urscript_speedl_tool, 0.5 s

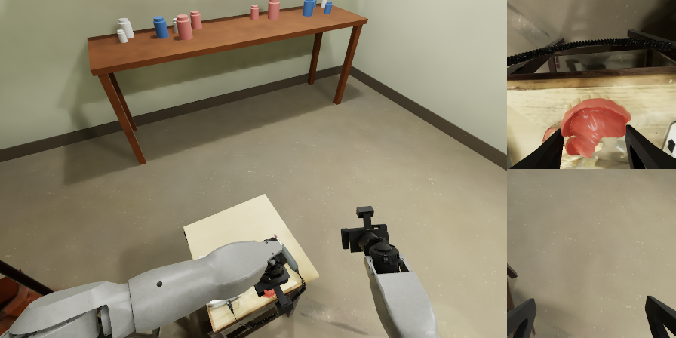R 346 743 428, 9 62 78, 99 -16 1, 89. L 43 813 275, 0 100 0, -91 0 -41, 52. Base. Camera 859, 0 72 69, 100 0 0

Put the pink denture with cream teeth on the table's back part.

speedl(in_tool([0.000, 0.000, 0.000, 0.00, 0.00, 0.00]), a=5) # right
rq_move(3) # right
speedl(in_tool([-0.021, -0.006, -0.025, 0.00, 0.02, 0.00]), a=5) # left
rq_move(145) # left
set_base([0.000, 0.000, 0.000])
